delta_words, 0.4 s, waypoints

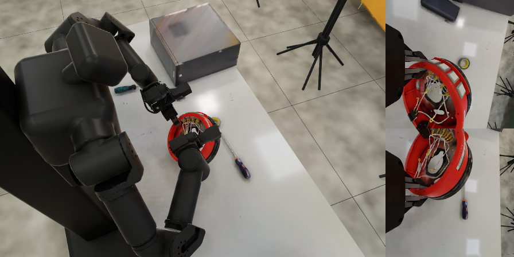R 22 1054 504, 22 96 18, 46 7 -89, 20. L -66 1064 687, 34 94 0, 41 -15 -90, 17. Camera 1189, 0 85 52, 100 0 0

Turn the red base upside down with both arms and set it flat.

R right 9 down 24 near 4 tipnear 9 ccw 1 tipleft 18 close 20 L right 2 down 20 near 7 tipnear 8 ccw 1 tipleft 18 close 17
